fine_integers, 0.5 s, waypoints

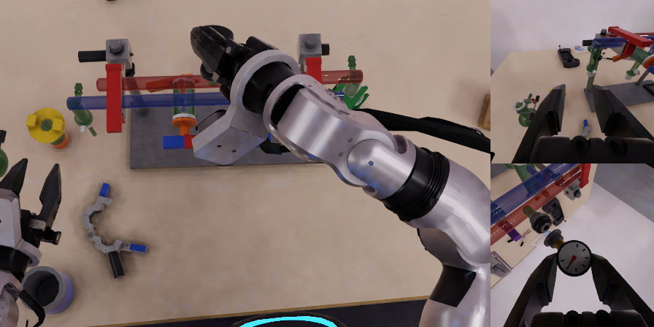R 389 39 319, 73 48 -50, 4 69 72, 42. L 304 253 193, 94 -23 -23, -23 -97 2, 35. Camera 82 29 927, 28 -2 -96, -6 -100 0
38909,3947,31889,4483,21900,9128,4168,30410,25279,19284,23356,-2591,18377,3503

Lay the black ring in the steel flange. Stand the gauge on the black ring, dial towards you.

38726,4341,32141,4297,21938,9151,0,28745,26165,15908,23854,372,20362,3466
